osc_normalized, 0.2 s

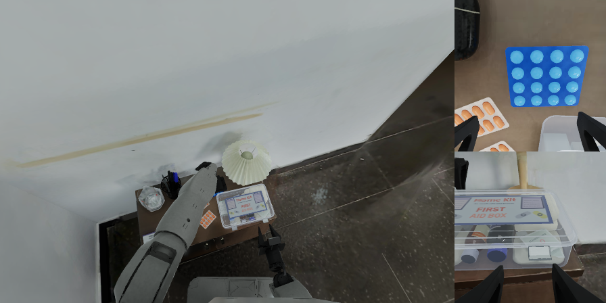R 359 -87 47, 96 20 -21, 20 -98 -1, 44. L 518 142 38, -2 -2 -100, 31 -95 1, 89. Base. Camera 159 59 1020, 51 1 -86, 1 -100 -1

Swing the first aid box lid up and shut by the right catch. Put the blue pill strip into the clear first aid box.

[0.020, -0.054, -0.003, -0.009, -0.002, -0.020, -0.01, 0.061, 0.036, -0.020, 0.016, -0.003, 0.016, -0.98, 0.000, 0.000, 0.000]
